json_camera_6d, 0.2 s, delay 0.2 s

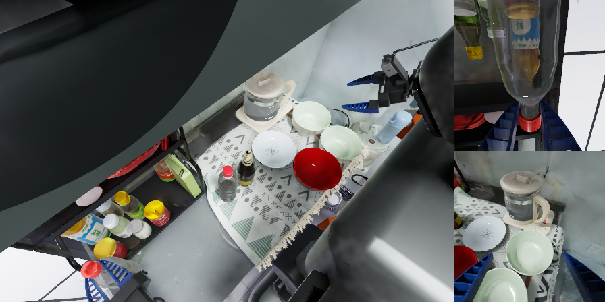R 403 -182 752, -76 -1 65, 40 -79 46, 102. L -273 251 478, -78 -51 37, -63 67 -40, 30. Camera 771, 0 -51 -86
{"right": {"position": [0.403, -0.182, 0.752], "rotation": [-0.510, -0.612, -0.604, 0.404, -0.791, 0.460], "gripper": 0.102}, "left": {"position": [-0.273, 0.251, 0.478], "rotation": [0.044, 0.539, 0.841, -0.627, 0.670, -0.397], "gripper": 0.030}}

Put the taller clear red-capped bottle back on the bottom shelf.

{"right": {"position": [0.403, -0.182, 0.752], "rotation": [-0.510, -0.612, -0.604, 0.404, -0.791, 0.460], "gripper": 0.102}, "left": {"position": [-0.225, 0.214, 0.486], "rotation": [0.042, 0.538, 0.842, -0.678, 0.634, -0.371], "gripper": 0.014}}
